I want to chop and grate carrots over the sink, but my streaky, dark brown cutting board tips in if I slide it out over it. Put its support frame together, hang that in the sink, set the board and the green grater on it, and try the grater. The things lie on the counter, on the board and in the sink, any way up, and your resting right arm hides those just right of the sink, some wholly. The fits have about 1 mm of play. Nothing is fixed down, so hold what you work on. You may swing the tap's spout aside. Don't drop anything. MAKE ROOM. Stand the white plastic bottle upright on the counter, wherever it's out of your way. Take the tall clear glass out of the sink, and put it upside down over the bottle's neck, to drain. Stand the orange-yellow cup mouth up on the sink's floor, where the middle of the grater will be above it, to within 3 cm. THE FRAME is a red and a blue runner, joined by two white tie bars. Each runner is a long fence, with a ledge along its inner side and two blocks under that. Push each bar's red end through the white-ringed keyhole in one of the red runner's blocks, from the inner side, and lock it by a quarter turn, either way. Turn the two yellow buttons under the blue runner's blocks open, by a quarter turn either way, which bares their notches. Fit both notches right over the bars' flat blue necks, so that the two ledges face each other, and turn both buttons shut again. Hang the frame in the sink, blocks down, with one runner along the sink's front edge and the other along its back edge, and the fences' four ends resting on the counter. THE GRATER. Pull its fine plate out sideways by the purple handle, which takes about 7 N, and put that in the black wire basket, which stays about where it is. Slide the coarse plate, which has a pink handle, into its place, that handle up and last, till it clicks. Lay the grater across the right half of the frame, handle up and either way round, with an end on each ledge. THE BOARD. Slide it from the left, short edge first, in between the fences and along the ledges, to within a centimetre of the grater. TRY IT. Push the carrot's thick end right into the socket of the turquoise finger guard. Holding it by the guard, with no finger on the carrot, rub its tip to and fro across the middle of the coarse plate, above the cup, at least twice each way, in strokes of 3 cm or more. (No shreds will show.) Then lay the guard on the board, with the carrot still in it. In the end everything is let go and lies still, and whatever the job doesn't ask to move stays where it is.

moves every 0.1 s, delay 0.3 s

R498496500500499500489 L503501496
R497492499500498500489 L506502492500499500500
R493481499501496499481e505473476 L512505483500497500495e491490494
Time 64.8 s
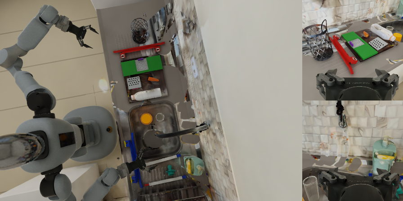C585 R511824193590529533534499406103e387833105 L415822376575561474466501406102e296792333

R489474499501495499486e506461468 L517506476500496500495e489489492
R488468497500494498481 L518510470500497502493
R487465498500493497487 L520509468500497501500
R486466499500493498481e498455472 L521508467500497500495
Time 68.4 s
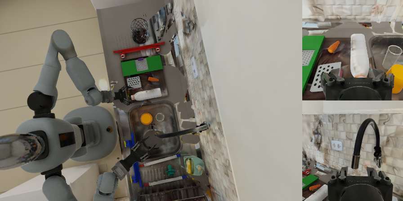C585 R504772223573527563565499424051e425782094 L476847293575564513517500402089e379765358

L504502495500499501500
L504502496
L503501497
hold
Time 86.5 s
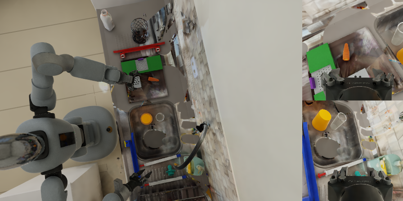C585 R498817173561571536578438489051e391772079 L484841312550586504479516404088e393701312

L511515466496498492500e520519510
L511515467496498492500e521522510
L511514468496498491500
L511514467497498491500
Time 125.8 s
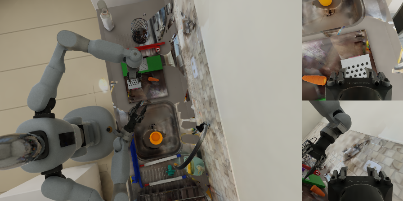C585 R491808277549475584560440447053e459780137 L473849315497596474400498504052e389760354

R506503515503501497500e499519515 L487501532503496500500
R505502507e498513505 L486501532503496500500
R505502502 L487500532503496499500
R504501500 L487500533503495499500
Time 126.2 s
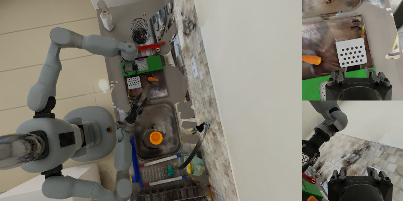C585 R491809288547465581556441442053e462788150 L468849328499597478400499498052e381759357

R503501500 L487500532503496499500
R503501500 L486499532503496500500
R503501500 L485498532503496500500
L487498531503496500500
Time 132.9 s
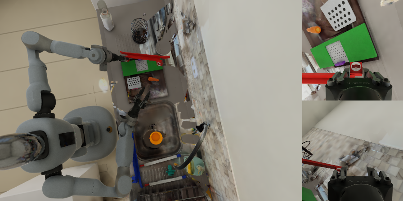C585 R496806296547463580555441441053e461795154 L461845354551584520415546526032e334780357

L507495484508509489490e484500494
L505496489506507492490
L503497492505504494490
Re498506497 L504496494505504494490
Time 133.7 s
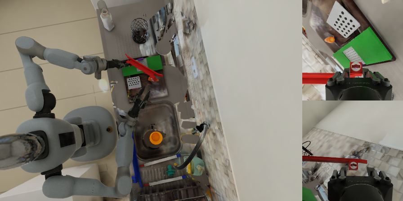C585 R496806296547463580555441441053e460796153 L466842345576561522438557553032e321785352

L504497495503503496490
L502498496502502497490
hold
hold
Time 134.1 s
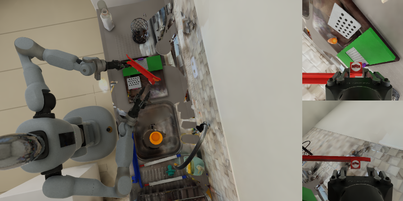C585 R496806296547463580555441441053e460797153 L467841344580556521443559558032e320786351

L501498500
L501498500
L501498500
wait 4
R503498505499501500500
R505497509498501501500
R507493514
R507491515499501501500
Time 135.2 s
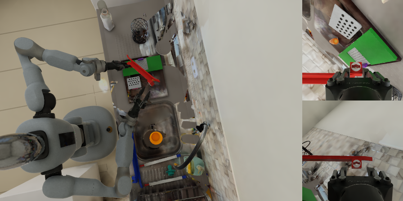C585 R496806296547464580555440441053e460797153 L467841343581555521445559559032e319786351

R507492513
R504493511e499505506
R505495508e498507505
R505497507
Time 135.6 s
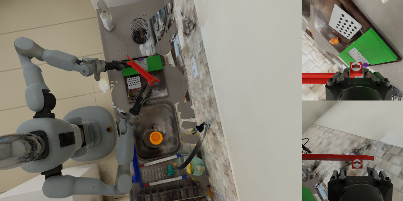C585 R499804301549467580555440442053e461796156 L467841343581555521445559559032e319786351

R503497507
R501498505
R501497505
R502497506
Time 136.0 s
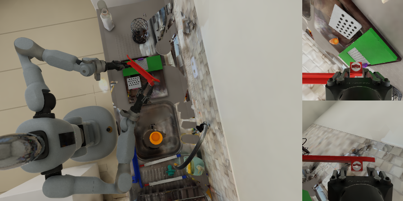C585 R501803304549467580554440442053e460797158 L467841343581555521445559559032e319786351

R502496506e498505503
R501497503500500500460e498505501
R501499501501500500460
R499500501500500500460
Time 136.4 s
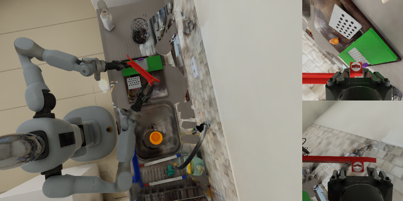C585 R502802306549467580555440442053e461798160 L467841343581554521445559559032e319786351

R500500500500500500469
R500500500500500500469
R499500500500500501469
hold
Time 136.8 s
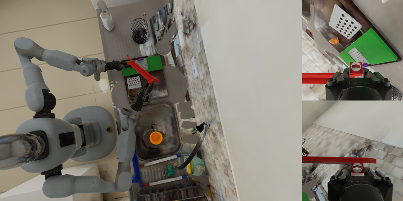C585 R502802306549466580554440441032e460799160 L467841343581554521445559559032e319786351

hold
hold
hold
L500500500500500500522
L500500500500500500522
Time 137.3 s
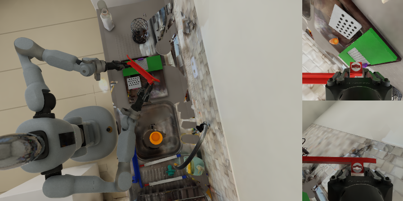C585 R502802306549467580555440441032e460799160 L467841343581555521445559559032e319786351

L500500500500500500519
R498499501 L500501501500500500506
R498499501
R499499501 L499502501
hold
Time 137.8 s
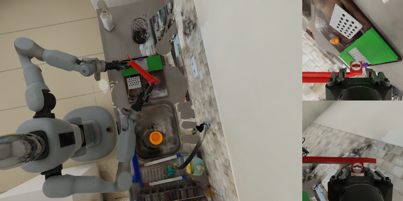C585 R503802306550467580555440441032e460799160 L468841343581554521445559559052e319786351

L495499500
L492496499
L485490495500501501500
L481485492
L481483489502506500494
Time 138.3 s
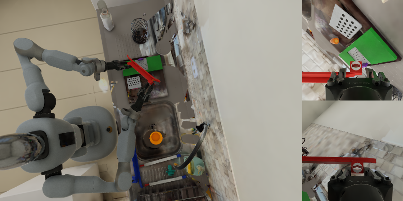C585 R503802306550467580555440441032e460799160 L467840343581554521445559559052e317787350

L484483485503511500494
R497498499498498499490e499502494 L488484486503515501489e478494486
R493496498497496498490e500497488 L492484485504518502492e485489491
R489490493494493497490 L492485487505519503489
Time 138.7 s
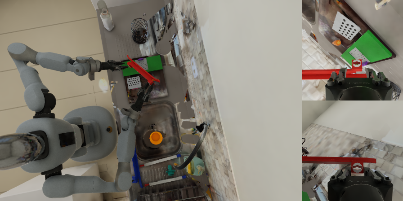C585 R502802306550467580555440441032e460798159 L460835340582555517448557564050e308790344

R482487492490489496490 L492485489505518503493
R479481490489487495490 L493484490504517503489
R478482490488487494490 L493484489504518504492e503479507
R477482490488487494490 L494483489504518505488e507471512
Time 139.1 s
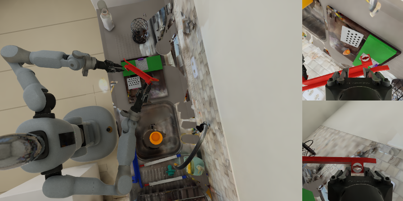C585 R498801306541472587558434451032e461795155 L456829332582557498466552578037e303787340

R477481489488486494490e498467475 L495484488504518506492
R477481489488486494490e497468478 L496483488504517506495
R480480489488487494490 L497483489504517507500e519422513
R480480491489488495490 L497485488504517509500e527406509
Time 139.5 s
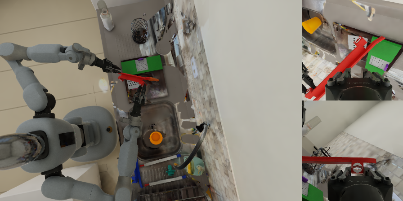C585 R487794302518489598559422480032e461778143 L452821325574564478488545588023e305776343

R481482491490488495490 L498485487505518510500e537403502
R486487493492491496490 L501484484505519511500e547402495
R494489495495495497490 L502484483506520512500e556405487
R501494497 L504484482506520513500e564412480
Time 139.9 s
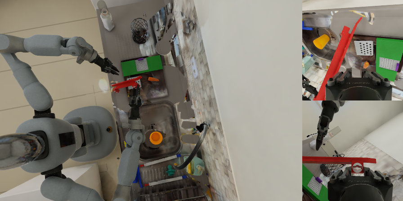C585 R479789300501503600556417502032e460768138 L451815321563570467502541591022e312754346

R505496498 L506485483506518513500e565425474
R506499499 L507487487506515512500
R506499499 L506490490505512510500
R506499499 L505492494503508507500e539468474
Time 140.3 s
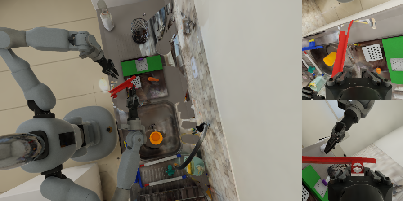C585 R474786298493510599553416512032e459762137 L451808312538582457522536590022e334719340

R505499499 L504494495503506506500e534471473
R503499499 L504495496503506506500
L504495495503506505500
L503496497502504504500e525483476
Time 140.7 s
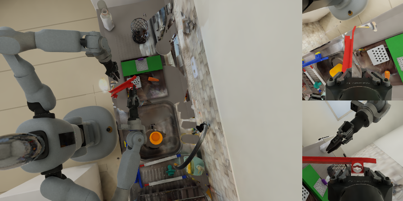C585 R475786298494510599553416511032e459762137 L452805308524587457530535589022e349705331

L503496496501504503500e525480470
L501498500502502503500
L501499500501502503500
L501497498501503503500e520489476
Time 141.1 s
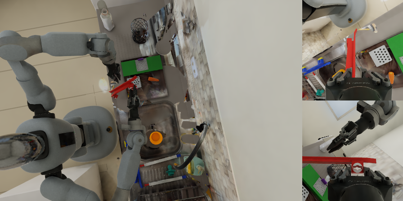C585 R475786298494510599553416511032e459762137 L453803306515590459535535587022e359698323

L503497497501503503500e523486469
L502499500
L501501502
hold
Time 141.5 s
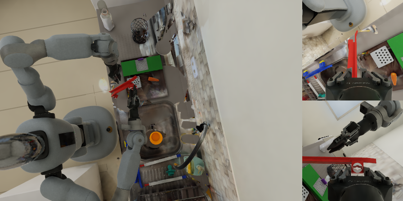C585 R475786298494510599553416511032e459762137 L453802305509591459537535586022e366694315

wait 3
L500504499
L500507497501499500500
L499514494e513493480
L498517492e518493476
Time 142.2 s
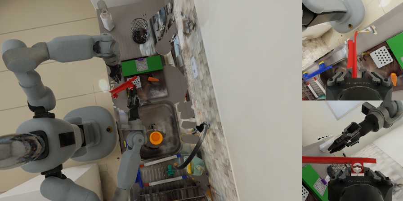C585 R475786298494510599553416511032e459762137 L454802305508591460537534586022e370692311

L497514496
L498511497
L500510496
L499510495e508498490
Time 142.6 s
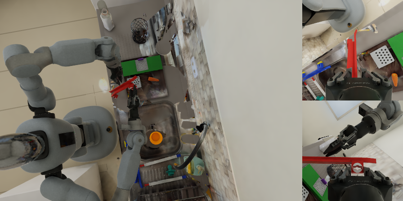C585 R475786298494510599553416511032e459762137 L454806303509592461537534587022e373691306

L499508495e508498489
L498508497
L498508497
L498507497
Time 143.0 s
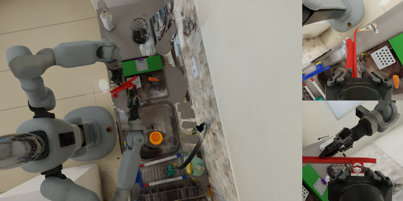C585 R475786298494510599553416511032e459762137 L455809302509592461537534587022e376691304

L499504497
L499504497
L500505497
L499505497500499500479
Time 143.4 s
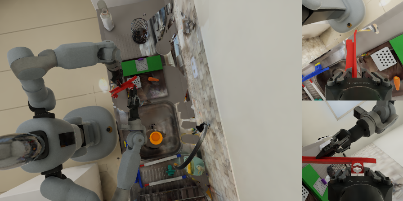C585 R475786298494510599553416511032e459762137 L455812301509592461537534587022e378691303

L499503498500499500479
L498501499500500500487
L498500500500501500494
L498500500500500500494
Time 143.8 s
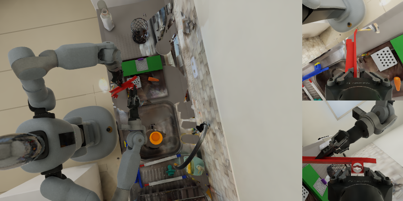C585 R475786298494510599553416511032e459762137 L455813300509591461536534587007e378691303

L498500500500500501494
hold
hold
hold
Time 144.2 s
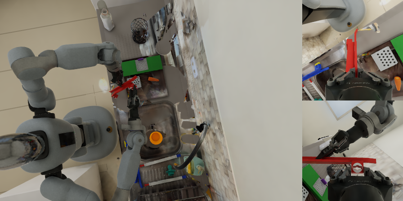C585 R475786298494509599553416511032e459762137 L455813300509592461536533587007e378691303

hold
R500500500500500500521
R500500500500500500521
R500500500500500500519
R500501500500500500507 L502499500
L502499500
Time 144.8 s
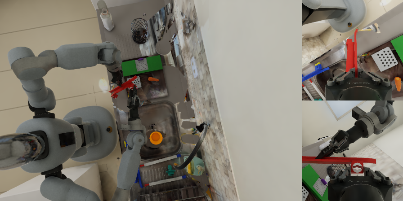C585 R475785298494509599553416511039e459762137 L454813300508592461536534587007e378691303

L502499500
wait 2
R500501496
R500500491
R500500481
R497500474498499500500
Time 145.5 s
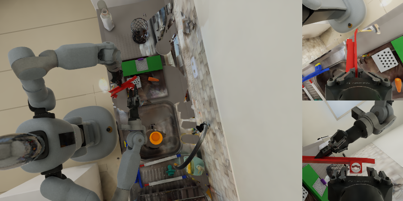C585 R476785298495509599553416511051e459762136 L454813300508592461536534587007e378691303

R499505470496498498500 L505498499501501497494
R499507469494497496500 L509496498501501494494
R501514469491496495494 L516491494501503490494
R502515470490495494494e490496482 L522489492501504486494
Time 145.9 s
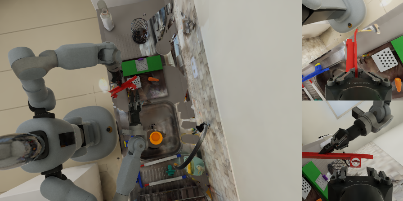C585 R478785288495511599552415512051e456761129 L455813301510592461537533587007e377691303

R504516470490496494492e490498484 L527487490502505483494
R509515469490497494495 L527488489502505483494
R509515469490496494494 L528490488503504482494e482503516
R510515469490497493495 L528491490503504482494e484505517
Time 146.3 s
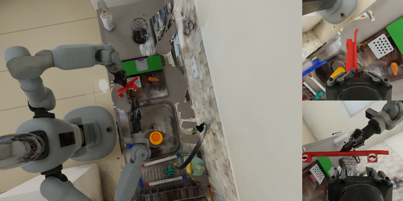C585 R478792278490524597545415526047e452758122 L463809299523590463545524586007e374690304

R510517469489497493493 L525493488503504482494
R508516469489496494495 L526494490504503482494
R509516469490496494500e493501490 L524497489504503483494
R509516469490497494500e493504490 L523497490504503483494
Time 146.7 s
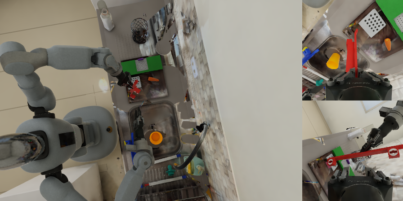C585 R481798265488539591536416540040e448756117 L476805296544582465554507584007e368691309

R508516470490497494500 L521499490504502482494
R507516470490496494500 L520500490504501482494
R509515469490497493500 L518501490504501483494
R509516468489497493500 L517501491504500483494e515509512
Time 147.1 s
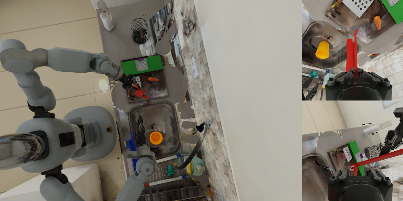C585 R483806253487554583526421555037e446755113 L488802293564570468555486582007e368692312

R507516469489496494500e496504494 L516501492504500483494e518512516
R508516470490496494500e497506494 L514501491503500483494
R508516470491497494500 L512501492503500482494
R507517469490497494500 L511502493504500482494e526524523
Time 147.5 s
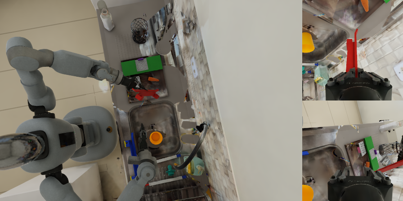C585 R486814238489569572514430570037e443754111 L498800291583549473548463580007e374696316

R506516469489496494500 L509504494504500483494e525530529
R506516470489495494500 L510500496502499482494
R506517470489496494500e497506495 L509501495503500482494
R507517469489497494500e497509494 L509503496504500483494e528543528
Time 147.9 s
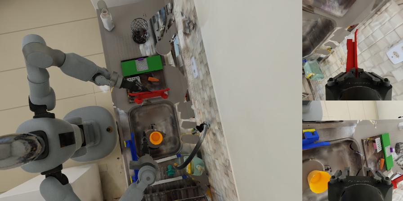C585 R490820227492578562506438578037e442755109 L503800289592529476537448577007e384703322

R505517471490496495500 L510503498504500482494e521552536
R503517472490495495500 L510500502502499481494
R503518471490495494500 L509503500502499482494
R503518470489495494500 L509504500503499483494e516554521
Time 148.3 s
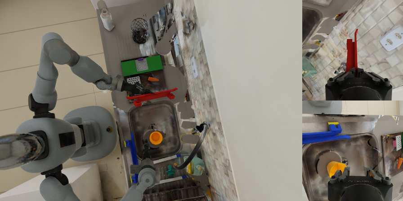C585 R494827213497588547496453588037e440756107 L507799287597502476519436574007e397720331

R502517470489495494500 L507504501502500488494e503547523
R502517471489495494500 L505501506501499492494
R502517471489495495500 L503498501501499495494
R503518471489495495500 Le489517514
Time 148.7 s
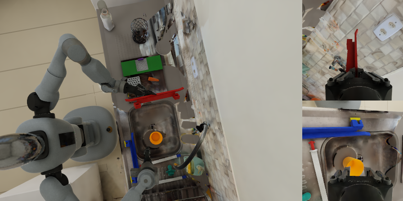C585 R496834202502594535488466593037e439757105 L510801286595483476506431572007e405737338

R503517472490496495500 L500499498e483518518
R500516475491496496500 L500498502
R499512482494497497500 L500498498
R499509486495497497500 L500498498e491508508
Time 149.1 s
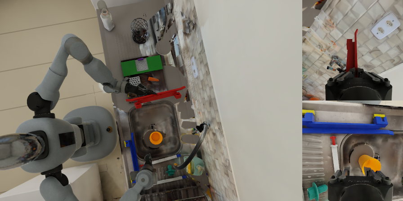C585 R500840189509597520481482596037e437757104 L511801287595478477501430571007e403745343

R499508489495497498500 Le487511511
R498507491496497498500 L499500502
R499505493496497498500
R497504495497498499500
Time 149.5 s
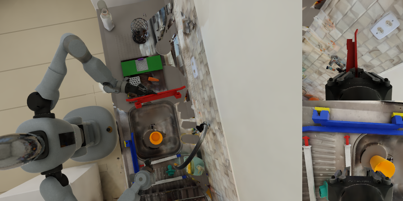C585 R501845181514598512478492597037e436756102 L511801287595477477501430571007e401748346

R497504496 Le490509508
R498503497498498499500 Le490509508
R498503496e499490502
R497504497498498500500e499488503
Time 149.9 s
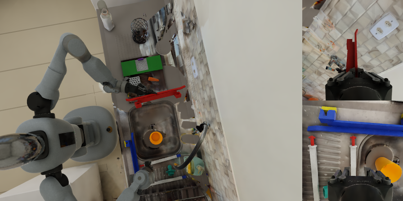C585 R501847178516598507476497597037e435754102 L511801287595477477501430571007e399750347

R499503495497499499500
R499502499
R497501501 Le494505504
R497500501 Le495504504
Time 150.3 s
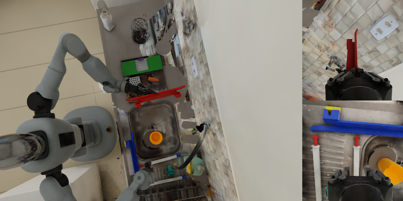C585 R502848175517598505475499597037e435752103 L511801287595477477500430571007e397752349

R497500501
R497501502
R497501502
R498500501
